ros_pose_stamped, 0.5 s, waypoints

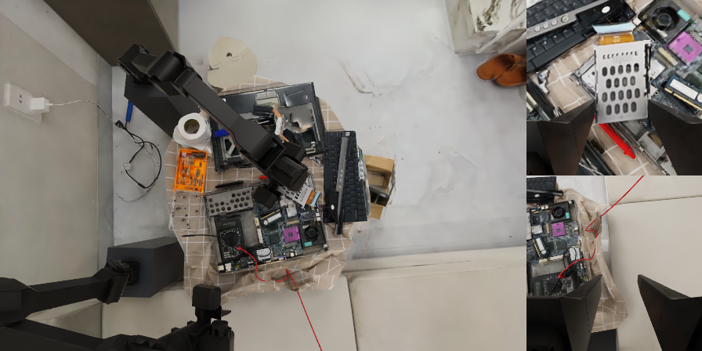R 314 -380 186, 50 0 -86, 0 -100 -1, 41. L 459 -43 57, 36 -23 -91, -53 -85 0, 55. Camera 394 -145 849, 0 15 -99, 100 2 0
right_pose: {position: {x: 0.3144, y: -0.3795, z: 0.1856}, orientation: {x: -0.965, y: 0.001, z: -0.260, w: 0.002}}
right_gripper: {position: 0.0413}
left_pose: {position: {x: 0.4592, y: -0.0431, z: 0.0567}, orientation: {x: 0.939, y: -0.267, z: 0.209, w: 0.061}}
left_gripper: {position: 0.0551}

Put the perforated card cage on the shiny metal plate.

right_pose: {position: {x: 0.3144, y: -0.3795, z: 0.1856}, orientation: {x: -0.966, y: -0.004, z: -0.257, w: 0.001}}
right_gripper: {position: 0.0415}
left_pose: {position: {x: 0.4584, y: -0.0414, z: 0.0421}, orientation: {x: 0.940, y: -0.263, z: 0.209, w: 0.062}}
left_gripper: {position: 0.0143}
